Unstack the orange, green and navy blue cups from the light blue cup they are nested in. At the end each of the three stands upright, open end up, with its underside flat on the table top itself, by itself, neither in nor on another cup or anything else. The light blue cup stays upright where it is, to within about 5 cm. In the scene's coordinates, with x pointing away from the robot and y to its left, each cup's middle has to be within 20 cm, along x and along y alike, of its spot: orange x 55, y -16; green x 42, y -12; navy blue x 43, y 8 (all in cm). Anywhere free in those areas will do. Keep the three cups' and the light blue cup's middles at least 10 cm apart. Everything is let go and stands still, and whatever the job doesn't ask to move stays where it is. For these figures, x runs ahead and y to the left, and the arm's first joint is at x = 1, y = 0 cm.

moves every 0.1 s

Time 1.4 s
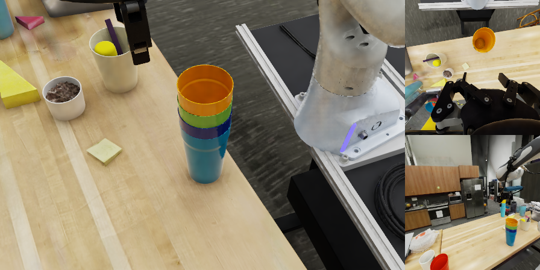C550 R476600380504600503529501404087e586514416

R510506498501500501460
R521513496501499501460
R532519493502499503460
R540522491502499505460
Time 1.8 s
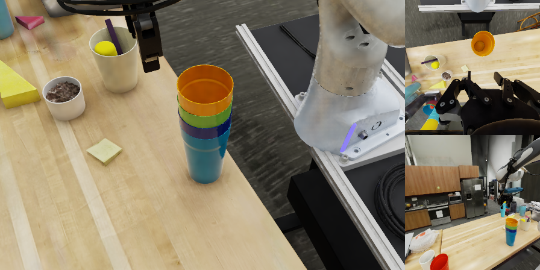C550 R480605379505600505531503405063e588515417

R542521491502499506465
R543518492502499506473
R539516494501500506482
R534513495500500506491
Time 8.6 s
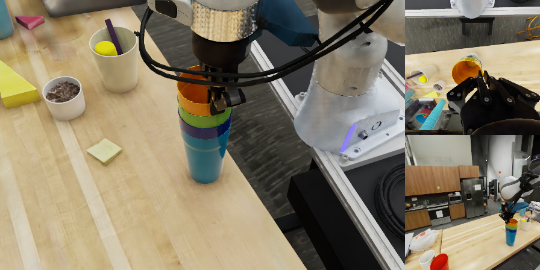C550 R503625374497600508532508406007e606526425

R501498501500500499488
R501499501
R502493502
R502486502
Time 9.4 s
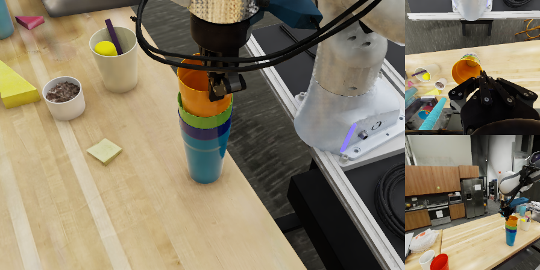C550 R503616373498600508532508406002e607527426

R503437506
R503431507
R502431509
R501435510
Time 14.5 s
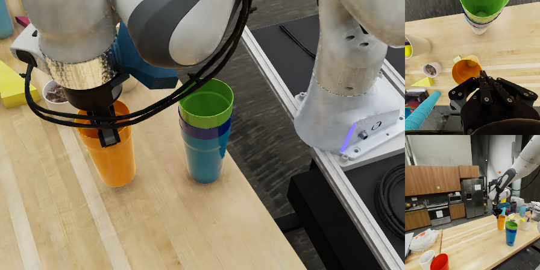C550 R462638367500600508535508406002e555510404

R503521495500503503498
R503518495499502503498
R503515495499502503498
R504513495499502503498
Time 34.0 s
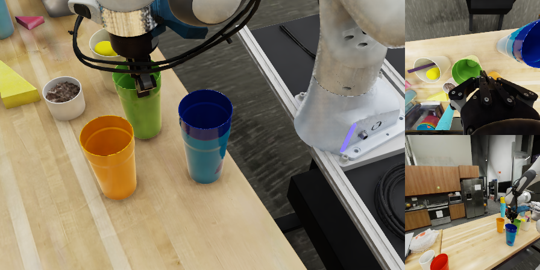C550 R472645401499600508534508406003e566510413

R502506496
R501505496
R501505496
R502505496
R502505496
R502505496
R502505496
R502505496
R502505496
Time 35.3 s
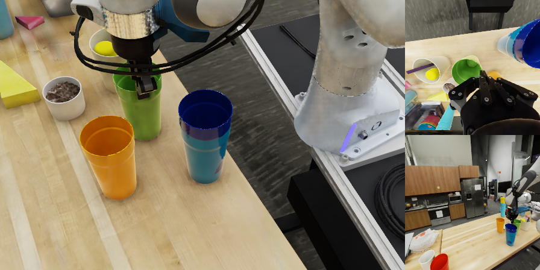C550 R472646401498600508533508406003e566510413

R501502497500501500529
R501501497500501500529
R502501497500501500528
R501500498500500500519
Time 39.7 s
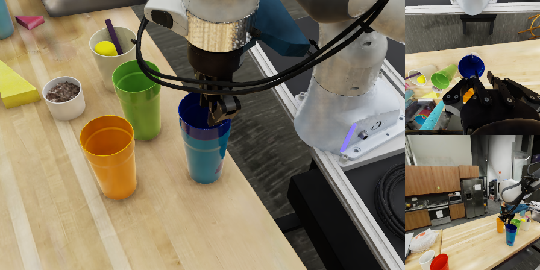C550 R502630375496600508533509406032e600523428

R507498496
R505498496
R503498498
R501498499
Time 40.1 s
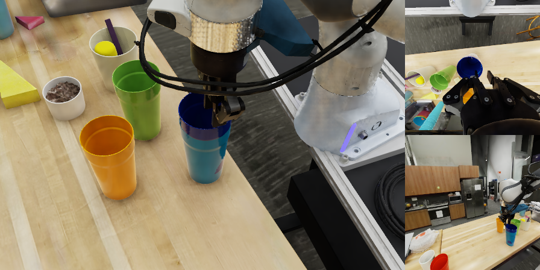C550 R503629374497600508533508406032e601524428

hold
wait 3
R500508500
R500514500
R500519500
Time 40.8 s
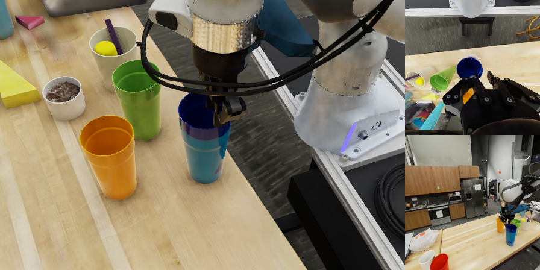C550 R504630374498600508533508406032e601524428

R498521498
R497520498
R497518497
R496516497
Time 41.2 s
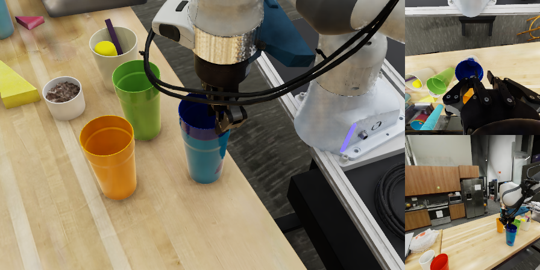C550 R504635374498600508533508406032e599522427

R496515497
R496515497
R496514498
R496511498
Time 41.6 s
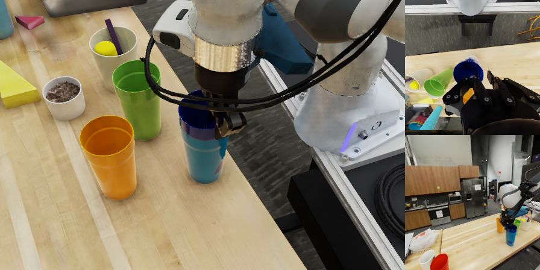C550 R504638374498600508533508406032e597521426

R496508498
R496506498
R496505498
R497504499
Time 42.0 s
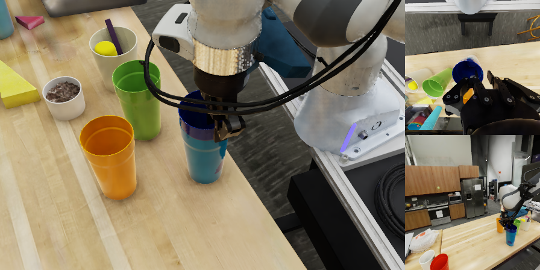C550 R504639374498600508533508406032e596520425

R498503500
R498502500
hold
hold
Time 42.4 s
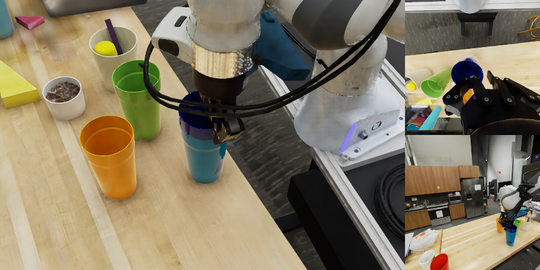C550 R503640374498600508533508406032e595520425

hold
R499499501
R499499501
hold
R499499501
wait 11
R499499501500500500468
R499498501500500500468
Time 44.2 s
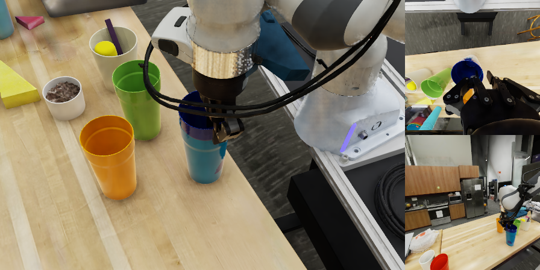C550 R503639373498600507533508406025e595520425

R499498501500500500470
R499498501500500500479
R500498502500500500488
R500498502
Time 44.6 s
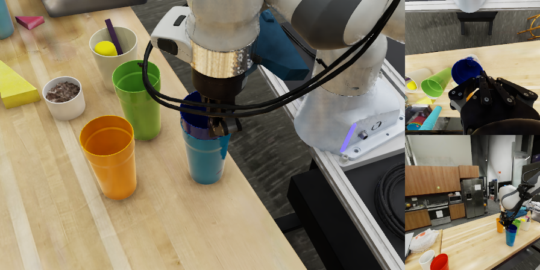C550 R503639373497600507532508406003e595520425

R501492502
R501486502
R502475502
R503467502
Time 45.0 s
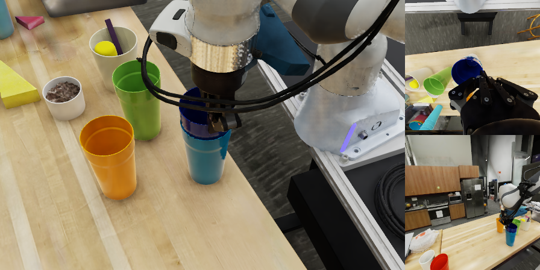C550 R503636373497600507532508406002e597521426

R503456502
R504448502
R505438502
R505432502
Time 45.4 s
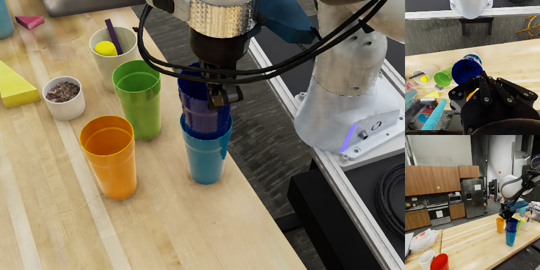C550 R503621374497600508530508405002e603526430

R505433502
R505437502
R504457502500497499498
R503476501501497498498
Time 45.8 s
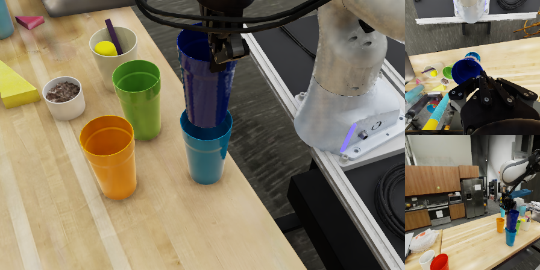C550 R503604374495600507529508405002e608530432

R503492501501496498498
R503499502501496497498
R503500501501496497498
R503500501501497497498
R503500501501497498498
R502500501501497498498
R502500501501497498498
R502500501501497498498
R502500501501497498498
R502500501501497498498
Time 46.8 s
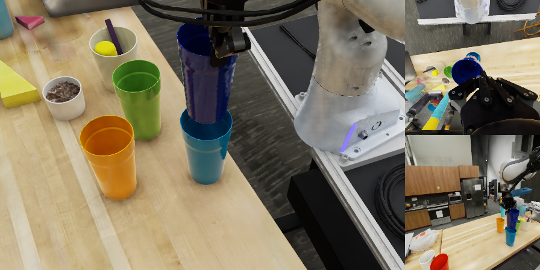C550 R504603374496600508530508405002e608530432

R502500500500497498498
R501500500500497498498
hold
hold
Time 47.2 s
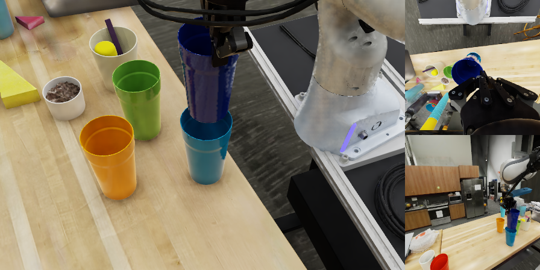C550 R504603374496600508532509406002e608530432

hold
hold
hold
hold
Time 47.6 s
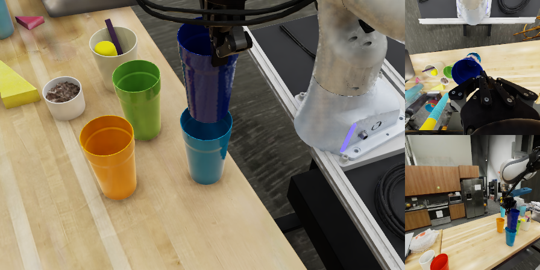C550 R504603374497600508533508406002e608530432

hold
hold
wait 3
R495499485
R488499472
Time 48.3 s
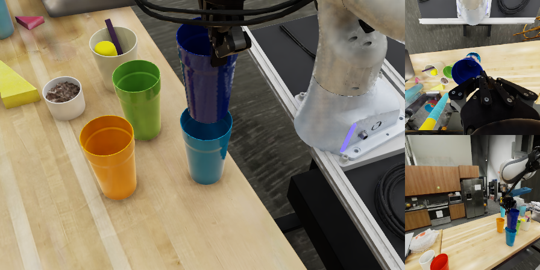C550 R503602374497600508533508406002e606529432

R488500473
R484503463
R481505457
R479505450499503500498
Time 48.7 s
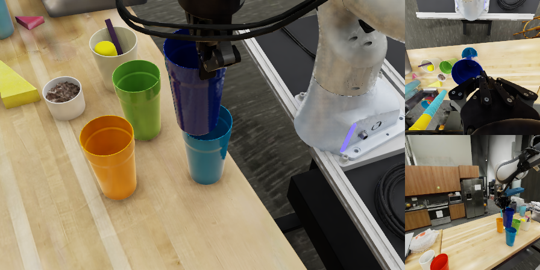C550 R499602366497600508535509407002e600523428

R482505456499503500498
R482511456499503499498
R482517455499503499498
R481522453499503500498
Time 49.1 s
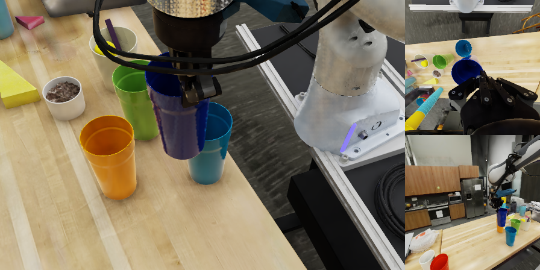C550 R493605356497600509535509407002e590517421

R485520459499503500498
R487527463498504500498
R488533467498504500498
R489539468498504500498
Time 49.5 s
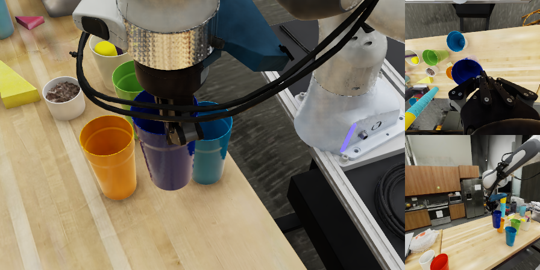C550 R489612347497600509535509407002e580513414

R492534474498503500498
R494537478499503500498
R494541482499503501498
R495545484499503501498
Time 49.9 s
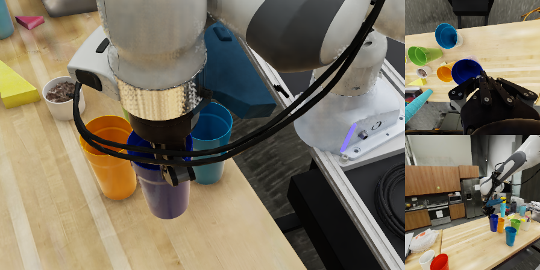C550 R487623341499600508535508407002e571511408

R496540489499503502498
R497540494499503502498
R497536498500503502498
R498533500500503503498
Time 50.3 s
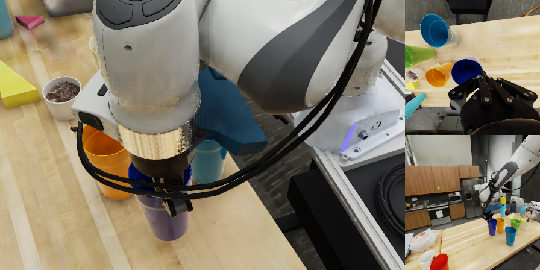C550 R487634338500600508535508407002e563510404

R498530501500503503498
R498525501500503503498
R499521501499503503498
R499517501499503503498
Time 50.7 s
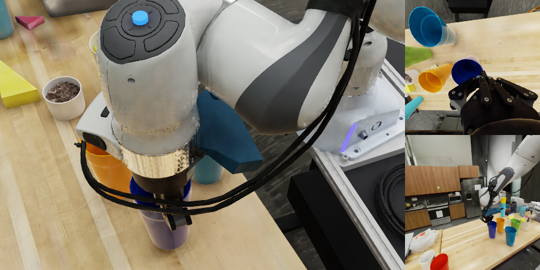C550 R486641338500600508535508407002e559510401

R499514502499503503498
R500513502500503503498
R500512502500503503498
R500512502500503503498
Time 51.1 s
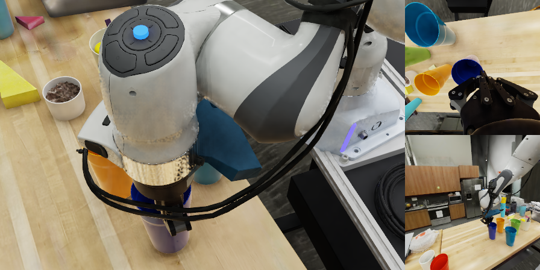C550 R486644338500600508535508407002e556511399

R500510502499503503498
R499508502499503503498
R500505503499502503498
R500503503499502504498
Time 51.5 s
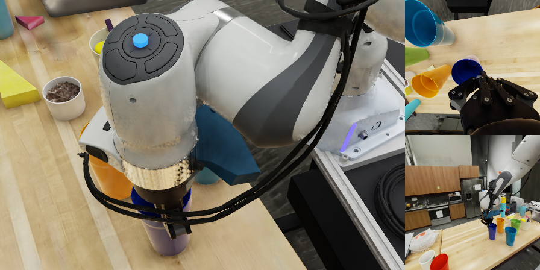C550 R486646338500600508535508406002e555511398

R500502502499502504498
R500502503500502503498
R501502503500503503498
R501502503500503503498
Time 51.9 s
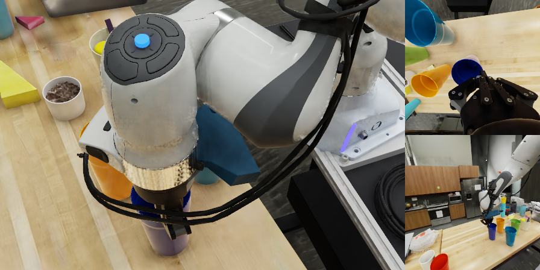C550 R486646338500600508535508407002e555511398

R501502503500503503498
R501502503499503503498
R500502503499503503498
R501501503499502503498
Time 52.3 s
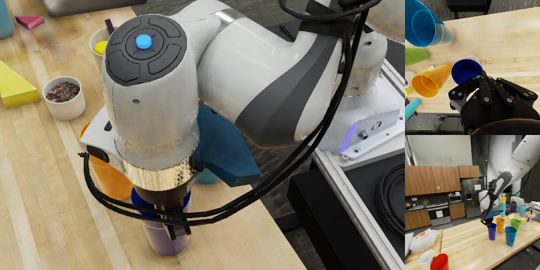C550 R486646338500600508534508406002e555511398

R501501503
R501501503
R501501503
R501501503
R501501504
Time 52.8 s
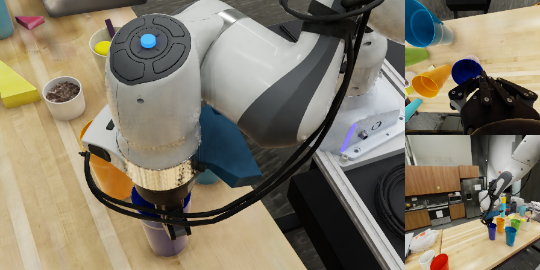C550 R486646338498600508533508406002e556511398

R501501503
R501501503
R500501503
R500501503501500500530
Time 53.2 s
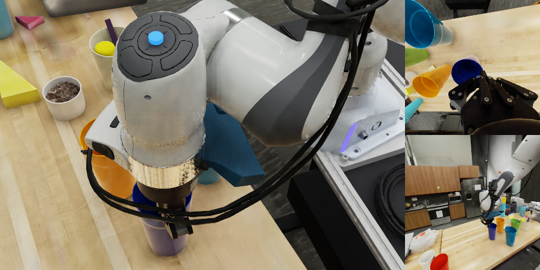C550 R486646338497600507533508406003e556511399

R500501503501500500530
R500500502501500500528
R500499501500501500520
R499486499500501500511
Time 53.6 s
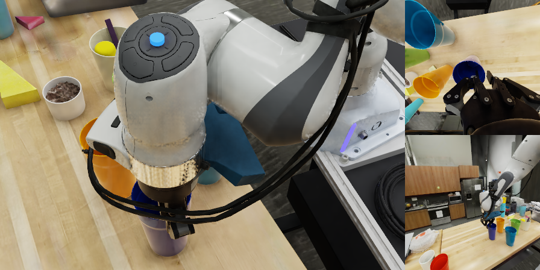C550 R486647339497600508533508406029e556511399

R499474499
R499454499
R501437500
R502431499
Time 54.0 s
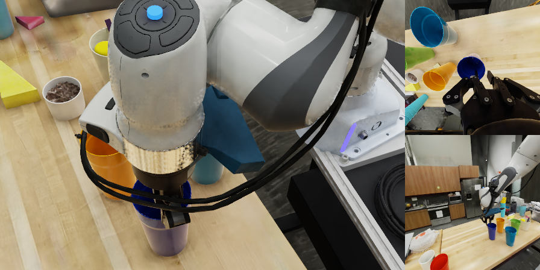C550 R485637339495599509531510405032e562510402

R505432498
R507452498499498497500
R508471497498498496500
R508487496498498495500
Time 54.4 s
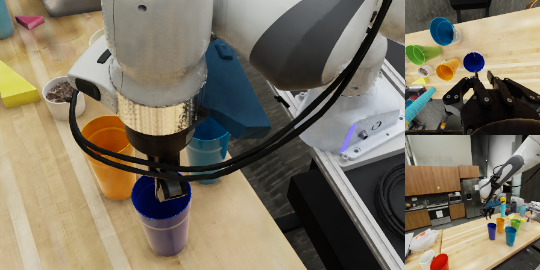C550 R484624340493599509530511405032e571511406

R508494496499498494500
R508496495499498494500
R507496495499498495500
R507495494498498495500
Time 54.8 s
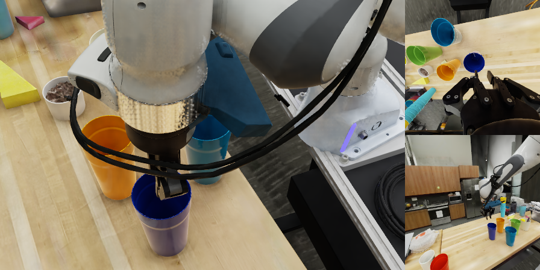C550 R485624340493599509530511405032e571511407

R507495494498498495500
R507495494498498495500
R507495494498497495500
R507495494498497495500
R505495495499498496500
R505495495499499496500
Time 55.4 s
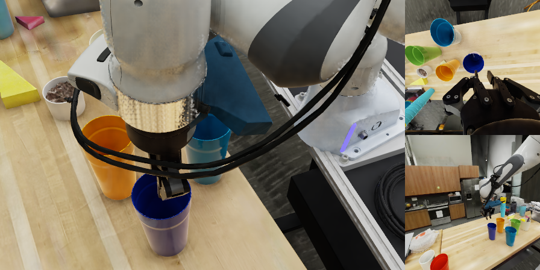C550 R485624340494599509531510405032e571511407

R505495495499499496500
R504495495499499496500
R504495495499498497500
R504496495499498497500
R504496495499498497500
R504496495499499497500
R504496495499499497500
R504496495499499497500
R504496495499499497500
R504496495499499497500
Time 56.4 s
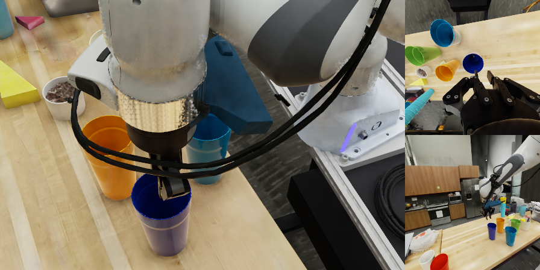C550 R486623340495600508531509405032e571511407

R503496496500499497500
R502497497
R501499498
hold
